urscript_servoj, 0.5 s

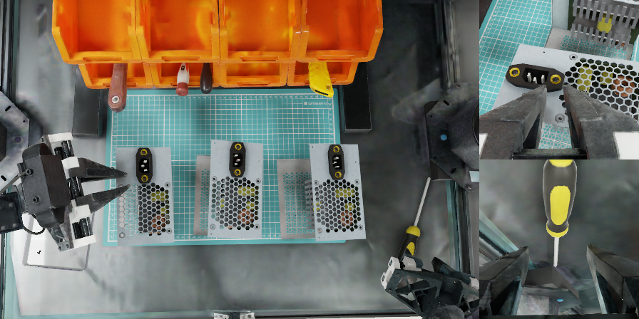R joints 60 14 24 -6 82 -8, -221 -318 79, 46 -16 -87, 32 95 0, 47. L joints -43 -22 51 64 50 -96, -91 162 190, 23 -76 -61, -97 -25 -5, 13. Camera -161 1 806, 16 -2 -99, -2 -100 2
servoj([1.0457, 0.2386, 0.4102, -0.0986, 1.4228, -0.1465]) # right
rq_move(44) # right
servoj([-0.7501, -0.3926, 0.8945, 1.1223, 0.8678, -1.6760]) # left
rq_move(197) # left

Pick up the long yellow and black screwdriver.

servoj([1.0365, 0.2746, 0.4219, -0.0935, 1.3760, -0.1326]) # right
rq_move(39) # right
rq_move(200) # left
